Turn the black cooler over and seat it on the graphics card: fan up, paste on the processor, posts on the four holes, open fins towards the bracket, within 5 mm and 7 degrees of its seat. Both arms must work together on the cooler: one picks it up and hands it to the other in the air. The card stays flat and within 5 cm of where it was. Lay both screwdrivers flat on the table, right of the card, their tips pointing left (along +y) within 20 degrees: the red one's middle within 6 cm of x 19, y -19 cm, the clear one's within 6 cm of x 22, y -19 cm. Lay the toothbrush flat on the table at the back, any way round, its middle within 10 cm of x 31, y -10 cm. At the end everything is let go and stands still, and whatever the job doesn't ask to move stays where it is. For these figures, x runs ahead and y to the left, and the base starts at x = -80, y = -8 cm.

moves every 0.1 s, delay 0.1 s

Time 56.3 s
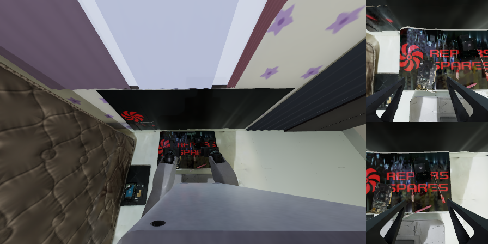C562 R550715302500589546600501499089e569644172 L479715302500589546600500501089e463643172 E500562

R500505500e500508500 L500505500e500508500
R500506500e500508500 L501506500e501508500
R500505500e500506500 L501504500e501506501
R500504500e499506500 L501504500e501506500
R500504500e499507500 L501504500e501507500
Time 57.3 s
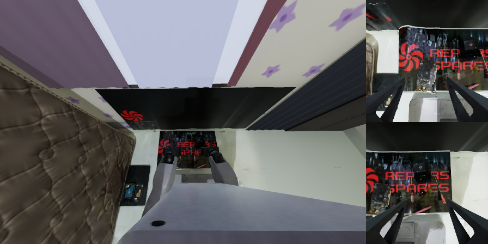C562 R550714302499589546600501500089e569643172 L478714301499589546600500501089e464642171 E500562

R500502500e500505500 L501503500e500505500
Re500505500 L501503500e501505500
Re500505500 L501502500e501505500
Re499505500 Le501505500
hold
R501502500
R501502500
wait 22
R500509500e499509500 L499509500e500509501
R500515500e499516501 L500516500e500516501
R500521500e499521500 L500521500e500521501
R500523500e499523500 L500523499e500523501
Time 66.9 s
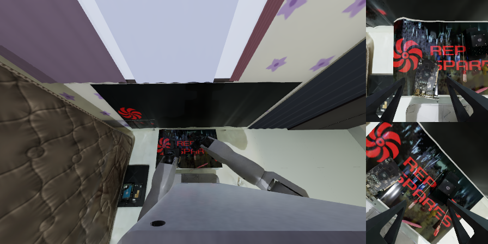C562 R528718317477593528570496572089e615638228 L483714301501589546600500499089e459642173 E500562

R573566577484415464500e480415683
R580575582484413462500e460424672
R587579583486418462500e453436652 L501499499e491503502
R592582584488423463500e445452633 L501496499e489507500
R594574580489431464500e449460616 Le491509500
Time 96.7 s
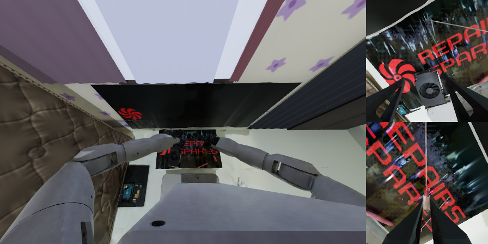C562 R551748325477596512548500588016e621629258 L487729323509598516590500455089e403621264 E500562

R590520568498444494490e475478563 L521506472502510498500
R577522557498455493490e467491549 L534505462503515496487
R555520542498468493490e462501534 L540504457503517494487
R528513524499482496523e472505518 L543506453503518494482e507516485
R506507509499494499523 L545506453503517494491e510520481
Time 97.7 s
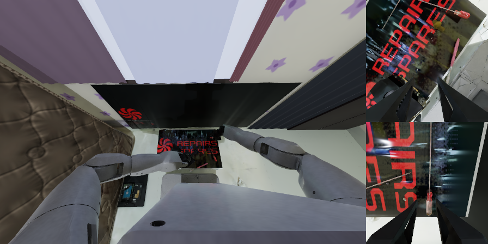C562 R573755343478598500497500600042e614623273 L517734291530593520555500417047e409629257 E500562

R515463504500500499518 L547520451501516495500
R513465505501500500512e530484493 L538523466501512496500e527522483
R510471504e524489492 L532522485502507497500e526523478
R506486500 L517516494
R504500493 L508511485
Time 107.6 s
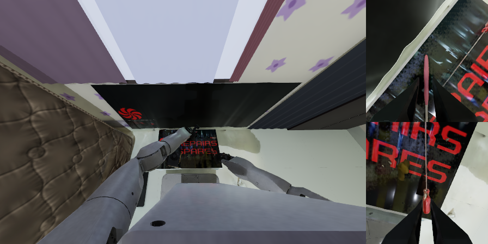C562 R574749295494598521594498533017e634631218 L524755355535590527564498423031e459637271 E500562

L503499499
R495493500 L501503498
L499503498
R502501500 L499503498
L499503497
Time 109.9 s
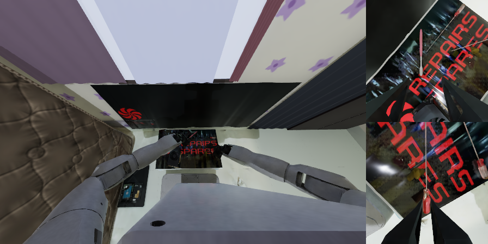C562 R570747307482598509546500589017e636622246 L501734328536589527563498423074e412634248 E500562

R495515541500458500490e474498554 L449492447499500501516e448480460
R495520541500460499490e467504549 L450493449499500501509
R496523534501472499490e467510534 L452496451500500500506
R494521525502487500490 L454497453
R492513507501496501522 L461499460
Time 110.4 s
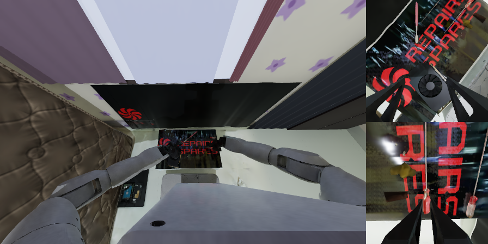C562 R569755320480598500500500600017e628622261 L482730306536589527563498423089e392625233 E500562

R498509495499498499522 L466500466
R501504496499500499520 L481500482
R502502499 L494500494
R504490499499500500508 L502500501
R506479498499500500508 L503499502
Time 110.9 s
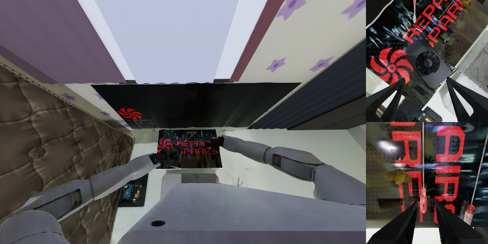C562 R567757320480598499498500600040e626623262 L471731294534590526563498423089e383618225 E500562

R510468500500500500521e526486491 L503499502
R511462505501500500518e528483491 L503499503
R509466504501500500512 L502500503
R508474498 L501501502
R505486499
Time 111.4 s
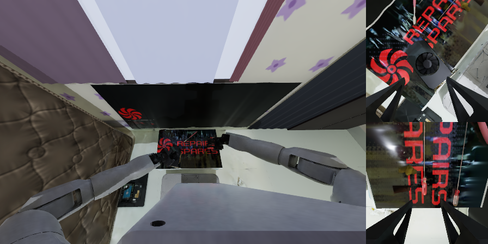C562 R571742320480598500498500600062e635617259 L471730294535590526563498423089e383618225 E500562

R501494501
R498499502
R498500501
R498500501
R498500501
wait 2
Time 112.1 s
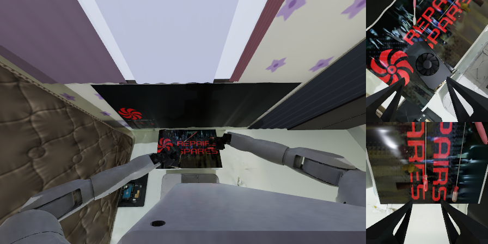C562 R572739320480598500498500600062e638615259 L472730294535590526563498423089e385620226 E500562

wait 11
R500502500
hold
hold
hold
hold
hold
L508505514496493504500
L515509528492485507500
L529511538491482507500
L535512537491482506500
L530516529491484506500
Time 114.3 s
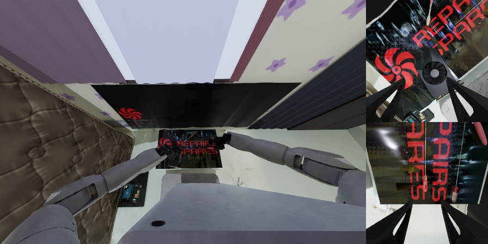C562 R572739320480598500498500600062e638615259 L477733308520595523579499439089e396629230 E500562

R500501500 L526520526491484506500e550531520
L520521520492488505500e540522521
L517517518495492503500
L510515509498496501500
L504515501498497501500
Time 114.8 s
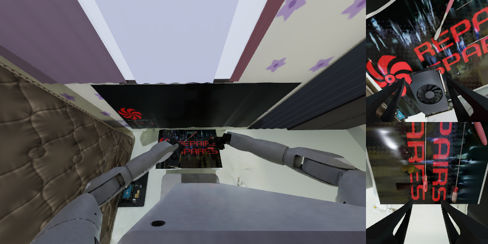C562 R572739320480598500498500600062e638615259 L486740319509598517589499455089e413639238 E500562

L498511497e499498510
L499506497e495497510
L499502499
L494499507
L494500504
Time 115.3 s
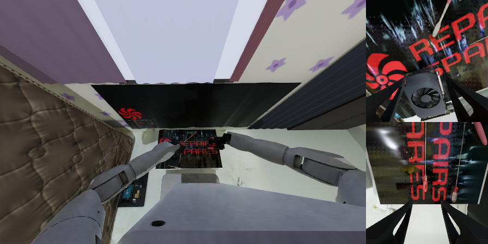C562 R572739320480598500498500600062e638615259 L486743317509599515590499457089e415639240 E500562

L496502500
L497503499
L499502499
L499502499
L500502499
L499502499
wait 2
L499503499501501500500
L499505498502501499500
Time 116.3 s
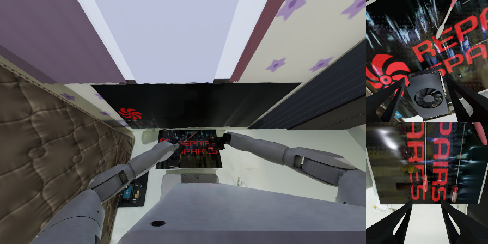C562 R572739320480598500498500600062e638615259 L485743317508599515590500456089e414638240 E500562

L497507497503501499500
L496508496503501500500e491495507
L497506497e492494510
L497505499
L497501509503500499500
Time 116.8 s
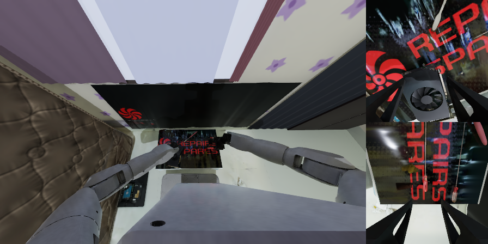C562 R572739320480598500498500600062e638615259 L485746314509598518589500454089e411637241 E500562

L498501506
L499502501
L499502499
L501502499
L501502499
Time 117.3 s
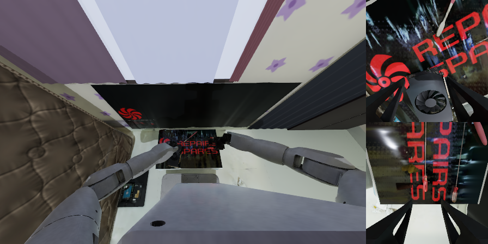C562 R572739320480598500498500600062e638615259 L484746316510597520589501454089e411636242 E500562

hold
L501502499
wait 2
L500504499
L500506499
L500508499
L500509500
L502507500
L503506500500500501500e502500509
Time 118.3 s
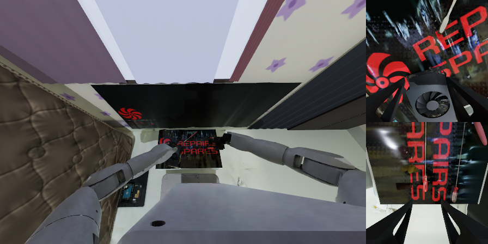C562 R572739320480598500498500600062e638615259 L482749315509597520589501455089e411636242 E500562

L502507500e501499510
L500505502
L498505503
L499507500
L499506499500500501460
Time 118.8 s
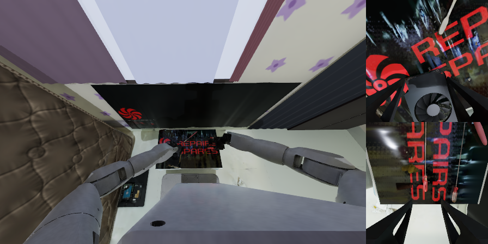C562 R572739320480598500498500600062e638615259 L483750316510597520589500455089e412636245 E500562

L499505499500500501460
L497504499500500502460
L497504499500500502460
L497504499500500502460
L497504499
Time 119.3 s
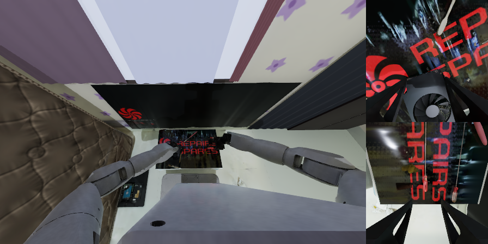C562 R572739320480598500498500600062e638615259 L484750316510597520589500455082e412636245 E500562

L497504499
L497504499
L497504500
L497504499
L497504499
L497504499
L497504499
L497505499500500501514
L497504499501500501510
L496504499500500502509
L497505498
L498505498
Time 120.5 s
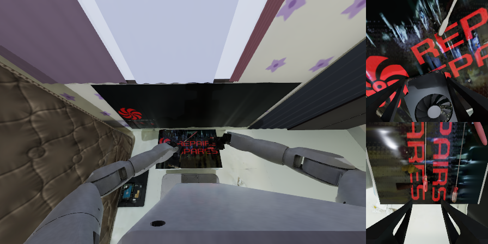C562 R572739320480598500498500600062e638615259 L484750317510597521589501455089e412636245 E500562

L498504498
L498504498
L498504498
L498504498
L498504497
L498504498
L498504498
L498504498
L498504498
L498504498
L498500498
L498496498
L499494498
L499494499
L500495501
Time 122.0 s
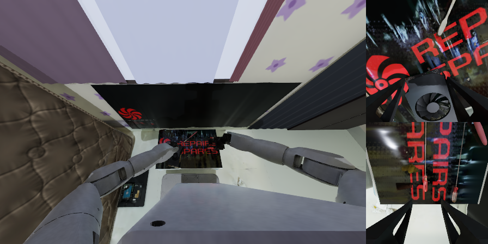C562 R572739320480598500498500600062e638615259 L484749316508598520589502454089e412636245 E500562

L501496504e497497508
L502497506e498496510
L500498506
L499497508
L499499504
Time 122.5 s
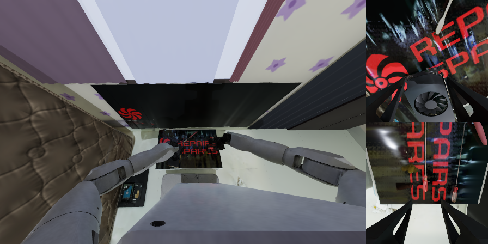C562 R572739320480598500498500600062e638615259 L484748316508598519589502454089e411635247 E500562

L499500502
L499501502
L499501501
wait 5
L500504501
L500507501
L502508501
L502509500
L504508499
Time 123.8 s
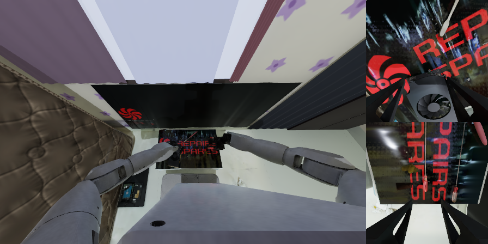C562 R572739320480598500498500600062e638615259 L483749317508598520589502455089e411635248 E500562

L505509499
L504509499e503500507
L504506499e502500507
L504502501
L503500503
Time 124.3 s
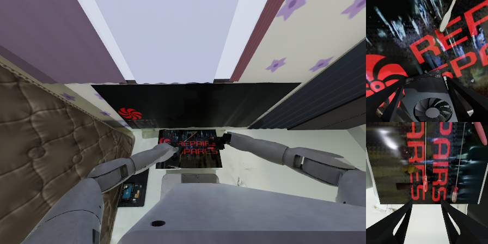C562 R572739320480598500498500600062e638615259 L483752316508598519589502454089e412635249 E500562

L503500502
L503501501
L504501500
L503501500
L503501500
L502501500
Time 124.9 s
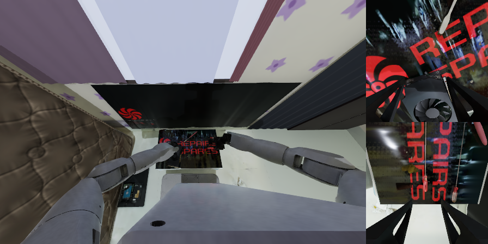C562 R572739320480598500498500600062e638615259 L484752317508598519589502454089e413635249 E500562

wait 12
L499502500
hold
hold
hold
R500500500 L500502500500500500460
L500502500500500500460
L500502500500500500460
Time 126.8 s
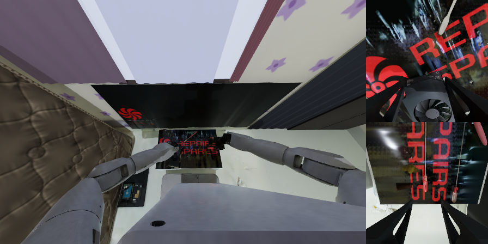C562 R571739320479598499498500600062e638615259 L484752317508598520589502454082e413635249 E500562

L500502500500500500460
L500501500500500500460
hold
L500499500
L500498500
L498498499
L498498498500501500490
L498498497
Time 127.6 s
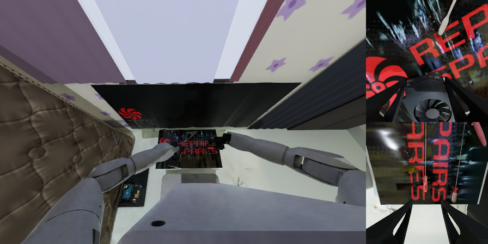C562 R571739320480598499498500600062e638615259 L485751317508598520589502454082e412635249 E500562

L495501497
L495502497e495497503
L497502498e496498503
L497500500
L497499503
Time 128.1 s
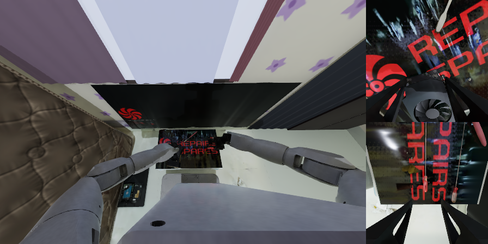C562 R571739320480598499498500600062e638615259 L484752315508598520588502453082e411634250 E500562

L497499502
L498500501
hold
hold
hold
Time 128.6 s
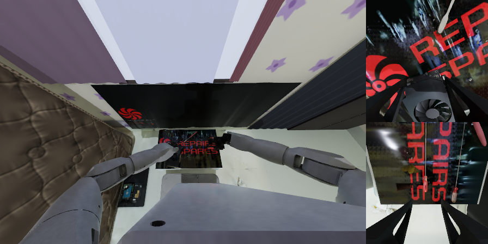C562 R571739320480598499498500600062e638615259 L484751316508598520589502454082e411634250 E500562

L499501499
L498502498
L498502497
L497503497
L499503497
L499503497
L500503497
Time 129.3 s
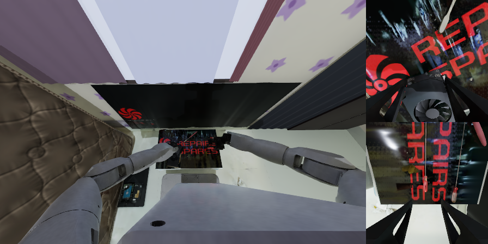C562 R571739320480598499498500600062e638615259 L483751316508598520589502454082e410633250 E500562

L500503497
L500503497
L500503498
L500502499
hold
hold
hold
hold
L500502499
L500502498
L500503498
L500503498
L499503498
L500503499
L499502500
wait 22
L500503499
L500504499
L500505499
L501504499
L502503499
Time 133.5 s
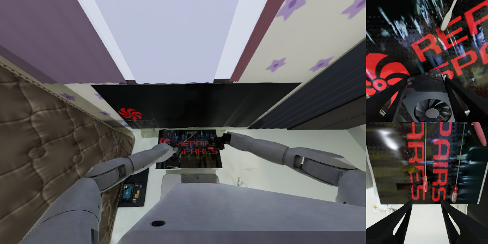C562 R571739320480598499498500600062e638615259 L482752315508598520589502454082e410633249 E500562

L502503499
L502502499
L502502499
L502502499
L502502499
L502502499
L501502500
L501502500
L501502499
L501502499
L501502499
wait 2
L501501499500500500514
L500501500500500500509
L500501500500500500509
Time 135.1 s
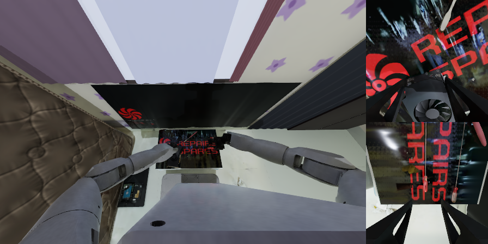C562 R571739320480598499498500600062e638615259 L483752315508598520589502454086e411634249 E500562

L498501500
L498501502
L498501502
L498501501
L501498507
L503496512
L505492513
L508488514
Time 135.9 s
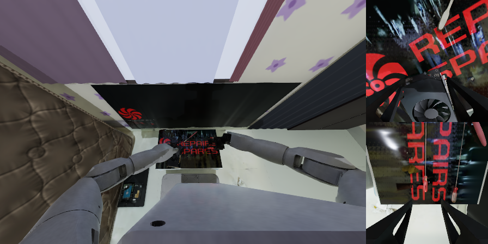C562 R571739320480598499498500600062e638615259 L484752315508598519588502453089e411633250 E500562

L505478514
L504469510
L503460508
L496458508
L494474507e484489506
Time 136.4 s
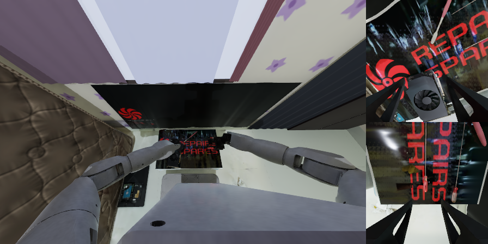C562 R571739320480598499498500600062e638615259 L487736319509598519589501454089e408631251 E500562

L495491505e492493507
L496500504
L497501503
L498501502
L498501501
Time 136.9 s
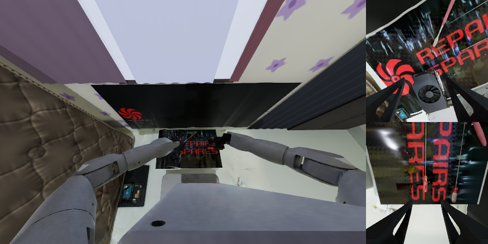C562 R571739320480598499498500600062e638615259 L487733321509598520588502453089e405629253 E500562

hold
hold
hold
hold
hold
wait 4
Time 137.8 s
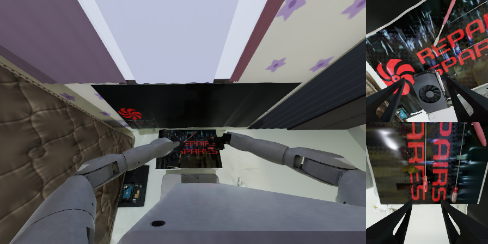C562 R571739320480598499498500600062e638615259 L486733321508598520588502453089e405629253 E500562

hold
hold
hold
hold
hold
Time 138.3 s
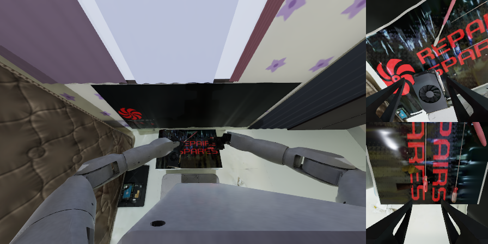C562 R571739320480598499498500600062e638615259 L486733321508598520588502453089e405629253 E500562

hold
hold
hold
hold
hold
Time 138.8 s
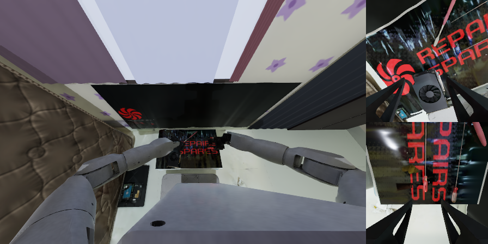C562 R571739320480598499498500600062e638615259 L486733321508598520588502453089e405629253 E500562

done
